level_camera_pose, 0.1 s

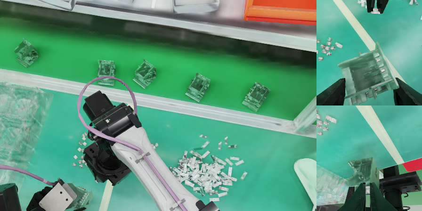R -136 821 191, -35 90 -25, 70 7 -72, 4. L -201 855 139, 52 69 49, 69 -1 -72, 51. Camera 948, 0 91 42, 100 0 0
R466705298465590475570507428004 L450714285552569549569499428051

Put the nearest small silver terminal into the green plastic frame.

R461699294455586475562510422000 L453711284561563548561500421045
